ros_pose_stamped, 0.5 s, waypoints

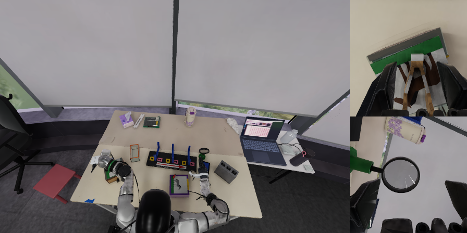R 383 -237 114, 100 10 1, -4 32 95, 80. L 278 386 108, -6 27 -96, 98 18 -1, 48. Camera -56 -62 1019, 67 3 -74, 8 -100 3
right_pose: {position: {x: 0.3830, y: -0.2366, z: 0.1141}, orientation: {x: 0.381, y: 0.591, z: 0.443, w: 0.557}}
right_gripper: {position: 0.0799}
left_pose: {position: {x: 0.2781, y: 0.3860, z: 0.1079}, orientation: {x: -0.634, y: -0.761, z: -0.086, w: 0.109}}
left_gripper: {position: 0.0481}

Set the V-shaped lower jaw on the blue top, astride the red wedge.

right_pose: {position: {x: 0.3192, y: -0.1304, z: 0.1532}, orientation: {x: 0.312, y: 0.558, z: 0.622, w: 0.452}}
right_gripper: {position: 0.0690}
left_pose: {position: {x: 0.2788, y: 0.3890, z: 0.0925}, orientation: {x: -0.633, y: -0.763, z: -0.083, w: 0.105}}
left_gripper: {position: 0.0050}
